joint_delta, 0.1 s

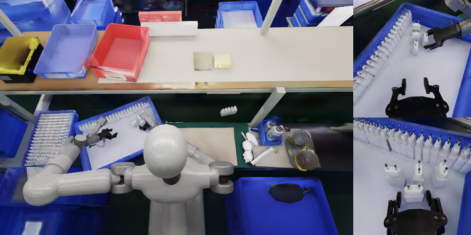R joints 28 -8 -54 -66 18 32 -1, 466 242 29, 52 65 -55, 78 -62 0, 57. L joints -24 111 64 -106 -75 -3 -29, 345 416 154, 57 -41 -71, -58 -81 0, 42. Camera -155 -43 1313, 46 2 -89, 0 -100 -2

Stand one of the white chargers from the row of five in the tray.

R477497507453501548451501 L500500500500500500500501
